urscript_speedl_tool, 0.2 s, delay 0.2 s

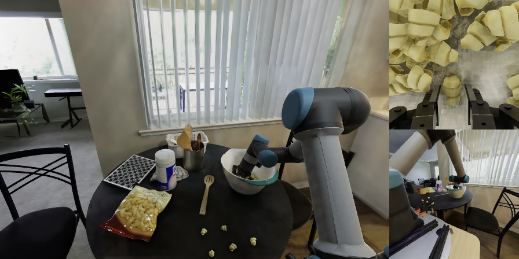R 236 711 835, -37 93 -7, 62 19 -76, 22. Camera 744, 0 41 91, 100 0 0

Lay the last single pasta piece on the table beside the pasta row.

speedl(in_tool([-0.002, 0.000, 0.001, 0.00, -0.01, -0.03]), a=5)
rq_move(203)
